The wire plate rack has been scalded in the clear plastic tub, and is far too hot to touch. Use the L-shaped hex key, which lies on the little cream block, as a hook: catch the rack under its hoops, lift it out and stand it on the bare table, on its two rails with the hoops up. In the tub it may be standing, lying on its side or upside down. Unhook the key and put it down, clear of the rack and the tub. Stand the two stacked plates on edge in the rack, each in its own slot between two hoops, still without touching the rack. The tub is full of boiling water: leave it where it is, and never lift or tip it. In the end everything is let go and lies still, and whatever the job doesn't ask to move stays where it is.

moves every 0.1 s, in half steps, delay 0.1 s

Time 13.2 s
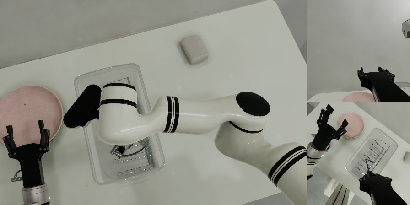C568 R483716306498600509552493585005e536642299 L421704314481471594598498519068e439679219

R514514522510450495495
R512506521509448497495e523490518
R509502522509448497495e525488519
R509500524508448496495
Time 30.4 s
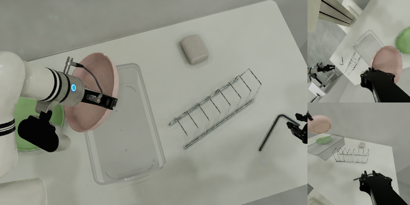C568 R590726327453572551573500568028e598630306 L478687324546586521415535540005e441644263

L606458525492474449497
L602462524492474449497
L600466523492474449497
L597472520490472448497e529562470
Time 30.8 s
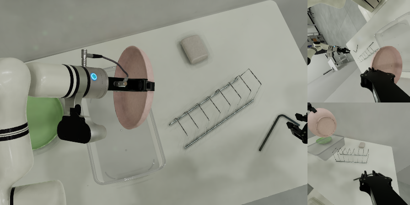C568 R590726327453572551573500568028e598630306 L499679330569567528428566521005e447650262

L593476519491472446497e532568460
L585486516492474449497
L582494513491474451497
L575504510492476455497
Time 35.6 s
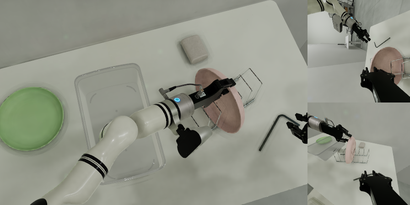C568 R590726327453572551573500568028e598630306 L544706342577539550468592478028e453661256

L441494482504508514500
L412494479506516527500
L393498472507524536500
L370500477510530546500
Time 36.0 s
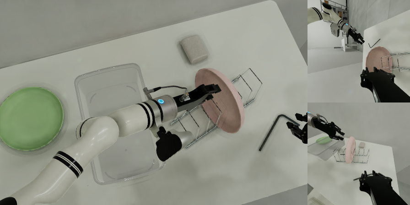C568 R590726327453572551573500568028e598630306 L532705337576548544455588484028e441655257

L365504475510536552500
L362502477511538554500
L362502477509538554500
L360504476509536554500
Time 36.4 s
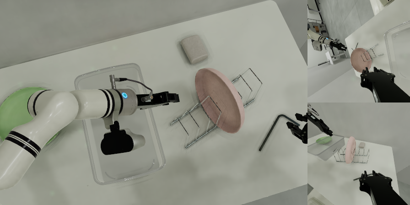C568 R590726327453572551573500568028e598630306 L505706331564571530425566506028e430641259

L360502476509536554500e480450502
L362502477509538554500e484458499
L364500477509538554500
L366508478510536552500
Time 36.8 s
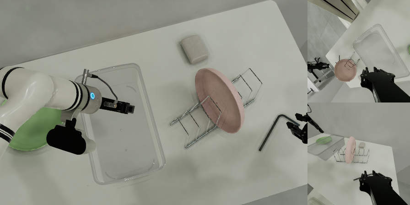C568 R590726327453572551573500568028e598630306 L477707326540589520411532534028e425630260

L369516475510536552500
L379534472509534547500
L385548472509532543500
L396568469509530537500e467532468
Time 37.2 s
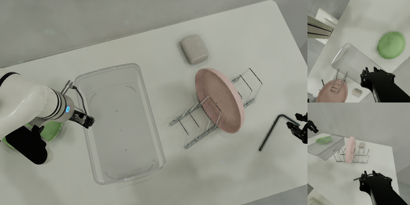C568 R590726327453572551573500568028e598630306 L452712321512597520419498558028e420625256

L405580470507530534500e470544464
L410590467506528532500
L416588467506528532500
L428576469506524527500
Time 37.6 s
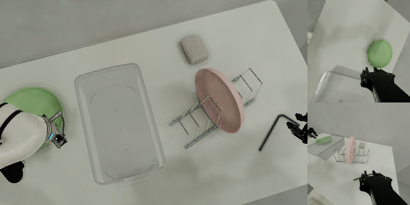C568 R590726327453572551573500568028e598630306 L433728315492596526436475573028e415632250

L443564476506520521500
L459546484504514514500
L473532487501510511500
L489514496501506504500
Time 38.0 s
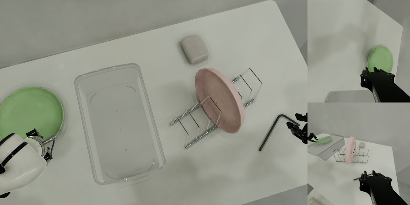C568 R590726327453572551573500568028e598630306 L422739311482594530450465579028e412637245

L495506496
hold
hold
hold
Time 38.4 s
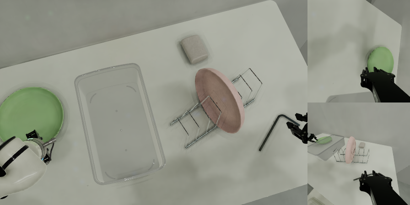C568 R590726327453572551573500568028e598630306 L421741310482593531452464580028e412638245

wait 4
L499508504
L496516505
L496530507
L492540510
L494540511500500500492
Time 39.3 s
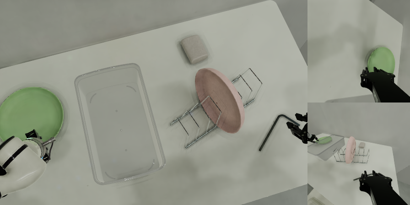C568 R590726327453572551573500568028e598630306 L419745312482593531452464580028e414641245

L497536509500500500492
L500524506500500500495
L501516503
L502508501498500499480
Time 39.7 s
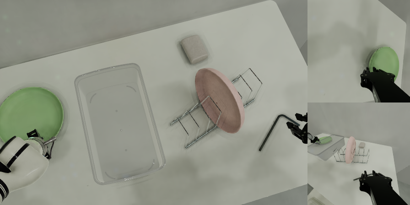C568 R590726327453572551573500568028e598630306 L418750314481593531452464580021e417645246

L503504499498500499480
L502500501500500500490
hold
hold
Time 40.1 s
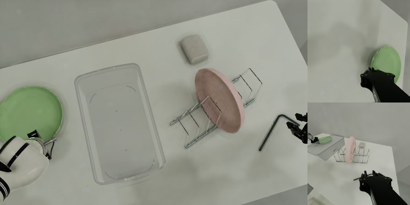C568 R590726327453572551573500568028e598630306 L418751313482593531452464580004e417645246

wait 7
L500492500
L501484498
L501462498501498498497
L501444498499496496497
L500418500500496494497
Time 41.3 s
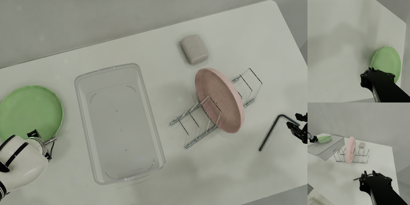C568 R590726327453572551573500568028e598630306 L419746313483594530451465580004e415641246

L501400496498494493497
L508388496498492489497
L516384497498492487497
L538392500496486480497
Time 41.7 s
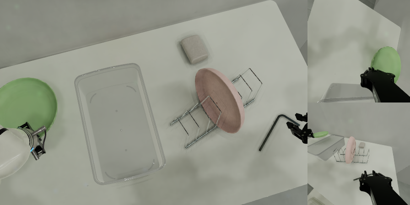C568 R590726327453572551573500568028e598630306 L422726311488595528446471579004e410630245

L558402505494484473497e497466501
L585416512493480464497e508484513
L599426512493476459497
L615432516492474455497
